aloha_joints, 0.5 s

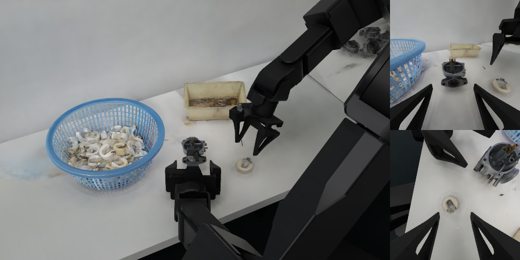R joints -60 25 100 -100 -59 -4 50, 346 16 61, 9 40 -91, 98 -22 0, 60. L joints 16 -40 -48 80 32 -21 18, 416 144 47, 61 -78 -14, -79 -61 0, 79. Camera -98 795 839, 48 -61 -64, -79 -62 0
[0.274, -0.698, -0.839, 1.392, 0.567, -0.369, 0.309, 0.79, -1.043, 0.438, 1.744, -1.745, -1.033, -0.078, 0.871, 0.60]

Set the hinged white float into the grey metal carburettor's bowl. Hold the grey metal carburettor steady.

[0.271, -0.698, -0.839, 1.392, 0.566, -0.369, 0.309, 0.80, -1.037, 0.424, 1.753, -1.726, -1.027, -0.078, 0.870, 0.61]
